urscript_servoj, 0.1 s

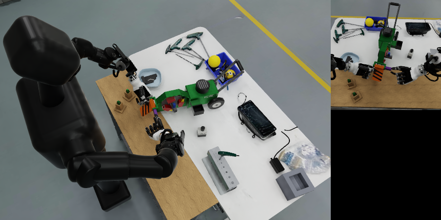R joints 69 -17 -24 66 64 2 -30, 353 3 124, 41 91 -2, -16 5 -98, 24, tips -40 129 184, -44 175 203, -47 126 145, -65 132 133, -87 137 128. L joints -44 24 -10 -48 11 -36 13, 360 92 101, -10 -99 9, 56 -13 -82, 4, tips 36 117 195, 39 157 206, 41 119 149, 61 124 139, 84 127 136. Camera 92 -569 1270, 24 44 -86, 87 -49 0
servoj([1.2012, -0.2974, -0.4105, 1.1562, 1.1243, 0.0268, -0.5193]) # right
rq_move(192) # right
set_thumb([-0.040, 0.129, 0.184]) # right
set_index([-0.044, 0.175, 0.203]) # right
set_middle([-0.047, 0.126, 0.145]) # right
set_ring([-0.065, 0.132, 0.133]) # right
set_little([-0.087, 0.137, 0.128]) # right
servoj([-0.7614, 0.4213, -0.1751, -0.8424, 0.1965, -0.6354, 0.2343]) # left
rq_move(245) # left
set_thumb([0.036, 0.117, 0.195]) # left
set_index([0.039, 0.157, 0.206]) # left
set_middle([0.041, 0.119, 0.149]) # left
set_ring([0.061, 0.124, 0.139]) # left
set_little([0.084, 0.127, 0.136]) # left

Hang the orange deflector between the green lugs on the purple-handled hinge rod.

servoj([1.1984, -0.3232, -0.4186, 1.1762, 1.1159, 0.0371, -0.5178]) # right
rq_move(175) # right
set_index([-0.044, 0.174, 0.203]) # right
rq_move(255) # left
set_thumb([0.036, 0.116, 0.195]) # left
set_index([0.039, 0.158, 0.207]) # left
